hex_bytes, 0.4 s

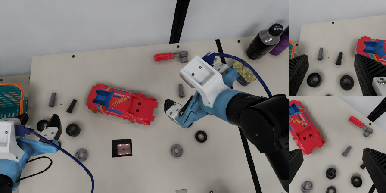R 99 478 189, -33 79 51, 73 -13 67, 96. L -297 544 128, 2 55 83, 100 3 -4, 72. Camera 723, -1 94 33, 100 1 0

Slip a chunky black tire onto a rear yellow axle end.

91E5F8BF59907BD58D0004BE9339AB7378AE82E5E7
